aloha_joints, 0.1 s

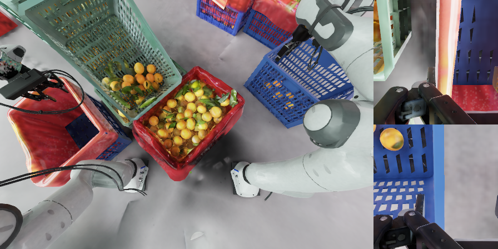R joints -11 15 0 -84 0 98 -45, 630 -500 374, -2 0 -100, -58 81 1, 71. L joints -4 -31 29 -124 15 96 -25, 345 619 424, 0 1 -100, -72 70 0, 60. Camera 67 -2 915, 29 3 -96, 3 -100 -2
[-0.070, -0.537, 0.513, -2.158, 0.257, 1.672, -0.429, 0.68, -0.191, 0.269, 0.008, -1.468, -0.006, 1.717, -0.783, 0.81]

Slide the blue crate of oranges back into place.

[-0.070, -0.537, 0.513, -2.158, 0.257, 1.672, -0.429, 0.68, -0.189, 0.273, 0.013, -1.466, -0.006, 1.726, -0.791, 0.81]
